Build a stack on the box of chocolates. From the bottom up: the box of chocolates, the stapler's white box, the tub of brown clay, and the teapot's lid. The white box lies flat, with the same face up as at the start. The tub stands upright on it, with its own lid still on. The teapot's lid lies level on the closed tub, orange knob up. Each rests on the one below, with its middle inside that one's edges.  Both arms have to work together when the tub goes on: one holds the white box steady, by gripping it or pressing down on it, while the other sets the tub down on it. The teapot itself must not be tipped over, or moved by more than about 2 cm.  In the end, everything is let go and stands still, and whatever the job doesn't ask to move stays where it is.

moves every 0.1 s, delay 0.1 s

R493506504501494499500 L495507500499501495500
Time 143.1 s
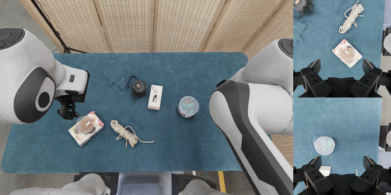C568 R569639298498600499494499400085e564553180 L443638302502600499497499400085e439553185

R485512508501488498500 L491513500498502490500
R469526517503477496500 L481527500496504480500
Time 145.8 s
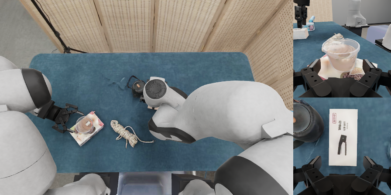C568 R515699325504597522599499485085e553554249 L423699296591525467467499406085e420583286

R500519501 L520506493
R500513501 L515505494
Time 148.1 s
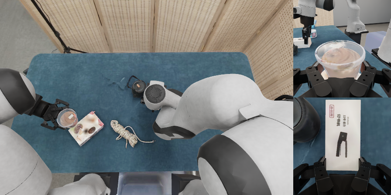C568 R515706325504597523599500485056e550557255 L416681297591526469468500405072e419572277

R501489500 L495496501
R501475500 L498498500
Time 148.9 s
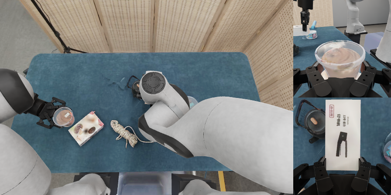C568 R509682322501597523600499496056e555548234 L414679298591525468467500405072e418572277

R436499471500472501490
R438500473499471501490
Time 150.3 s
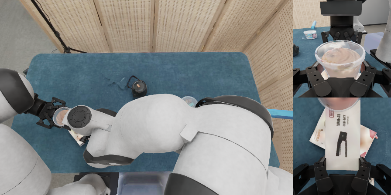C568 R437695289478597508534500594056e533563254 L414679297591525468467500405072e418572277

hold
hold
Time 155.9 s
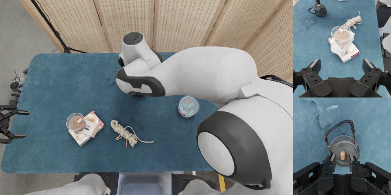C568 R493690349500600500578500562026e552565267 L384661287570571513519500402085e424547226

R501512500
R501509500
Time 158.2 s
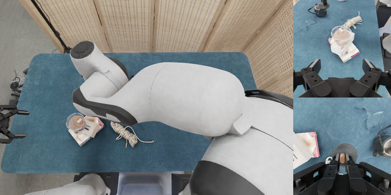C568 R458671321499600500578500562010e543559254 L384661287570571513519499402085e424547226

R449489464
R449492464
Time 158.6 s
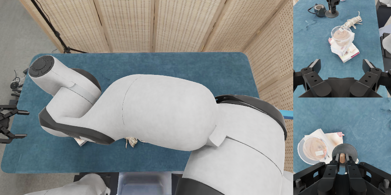C568 R436667305499600500578500562010e535561253 L384661287570571513519499402085e424547226

R460507473
R475508485
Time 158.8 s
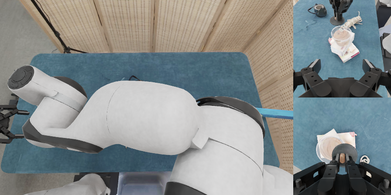C568 R427668297500600500578500562010e531564253 L384661287570571513519499402085e424547226

R485505492
R495499499
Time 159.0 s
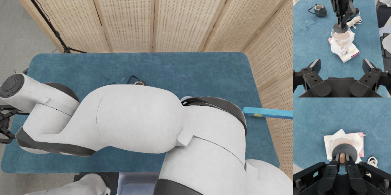C568 R422670294500600500578500562010e527566254 L384661287570571513519499402085e424547226

R498499500
hold
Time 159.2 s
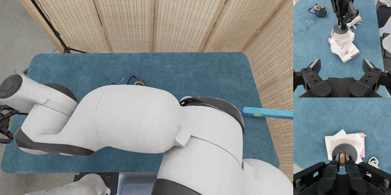C568 R422670294500600500578500562010e527566254 L384661287570571513519499402085e424547226

hold
hold
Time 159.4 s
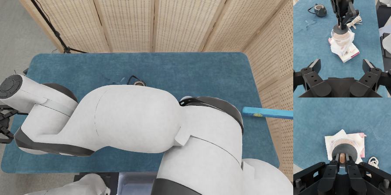C568 R422670294500600500578500562010e527566254 L384661287570571513519499402085e424547226

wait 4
R500506500
R500513500
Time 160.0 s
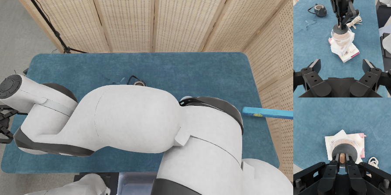C568 R421670294500600501578500562010e527567254 L384661287570571513519499402085e424547226

R500515500
R500511500
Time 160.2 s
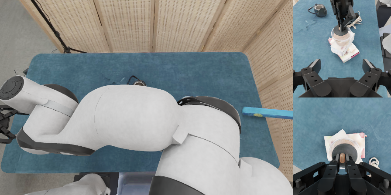C568 R422673294500600500578500562010e526567255 L384661287570571513519499402085e424547226

R500503500
hold
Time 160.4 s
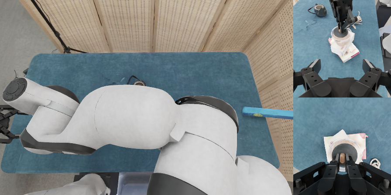C568 R422675294500600500578500562010e526568255 L384661287570571513519499402085e424547226

hold
hold
R500500500500500500520
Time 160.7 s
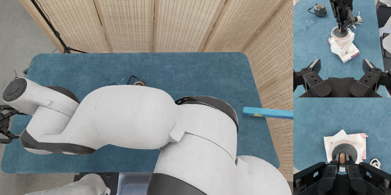C568 R421675294500600500578500562010e526568255 L384661287570571513519499402085e424547226

R500500500500500500520
R500490500500500500520
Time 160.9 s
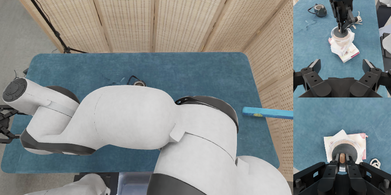C568 R422675294500600501578500562015e526568255 L384661287570571513519499402085e424547226

R500480500500500500512
R508464500
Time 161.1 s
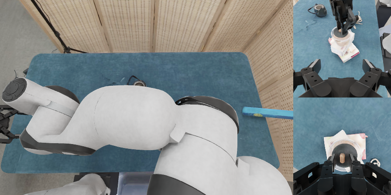C568 R421673294500600501579500562029e526567254 L384661287570571513519499402085e424547226

R516457499
R527464499
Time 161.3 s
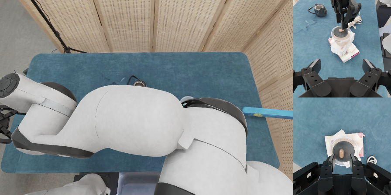C568 R423665294500600501579499562031e529564252 L384661287570571513519499402085e424547226

R531474498
R524488498
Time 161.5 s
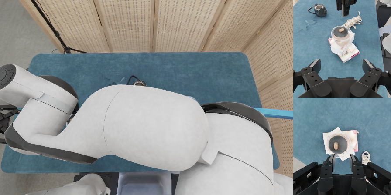C568 R429658294500600501579499562031e533560248 L384661287570571513519499402085e424547226

R514491499
R504496498
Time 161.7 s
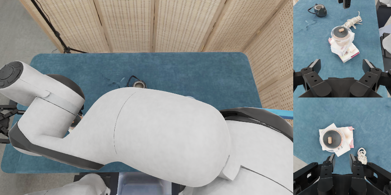C568 R433656294500600501579499562031e536557245 L384661287570571513519499402085e424547226

R502499498
hold
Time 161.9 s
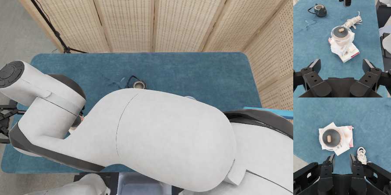C568 R434655294500600501579499562031e537556245 L384661287570571513519499402085e424547226

hold
hold
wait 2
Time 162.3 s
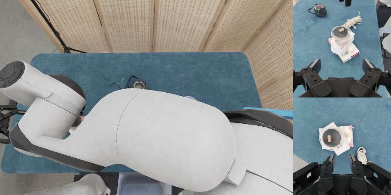C568 R434655294500600501578500562031e537556245 L384661287570571513519499402085e424547226

hold
hold
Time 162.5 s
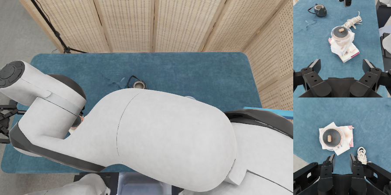C568 R434655294500600501578500562031e537556245 L384661287570571513519499402085e424547226

hold
hold
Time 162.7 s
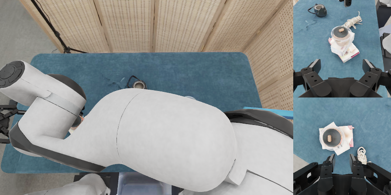C568 R434655294500600501578500562031e537556245 L384661287570571513519499402085e424547226

hold
hold
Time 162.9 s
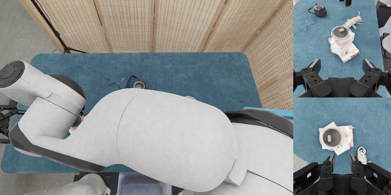C568 R434655294500600501578500562031e537556244 L384661287570571513519499402085e424547226

hold
hold
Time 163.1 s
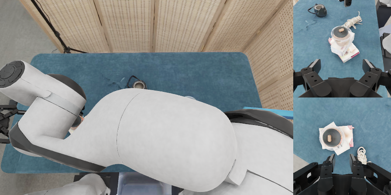C568 R434655294500600501578500562031e537556244 L384661287570571513519499402085e424547226

hold
hold
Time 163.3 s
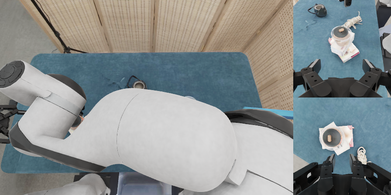C568 R434655294500600501578500562031e537556244 L384661287570571513519499402085e424547226

done
